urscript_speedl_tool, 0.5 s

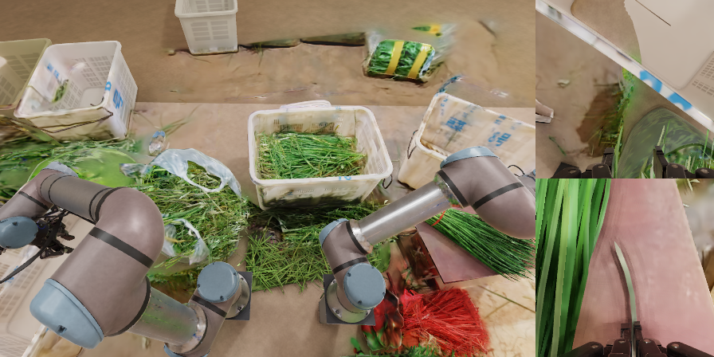R 942 1108 513, 0 100 0, 13 0 99, 5. L -662 869 306, 17 98 5, -31 0 95, 40. Camera 1438, -1 84 54, 100 1 0

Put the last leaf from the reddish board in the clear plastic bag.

speedl(in_tool([0.000, 0.007, -0.023, 0.00, 0.00, 0.00]), a=5) # right
rq_move(247) # right
speedl(in_tool([0.000, 0.000, 0.000, 0.00, 0.00, 0.00]), a=5) # left
rq_move(138) # left
